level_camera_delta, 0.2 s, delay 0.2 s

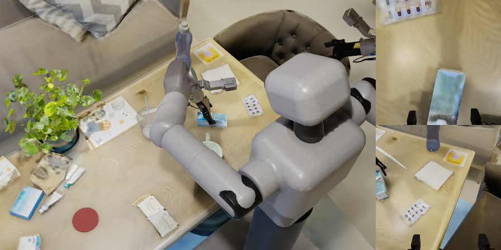R 472 1204 1128, -73 57 39, 46 -1 89, 70. L 86 1455 1048, 40 91 11, 15 5 -99, 69. Camera 1521, 0 83 56, 100 0 0

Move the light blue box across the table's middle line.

L501509500500500500501
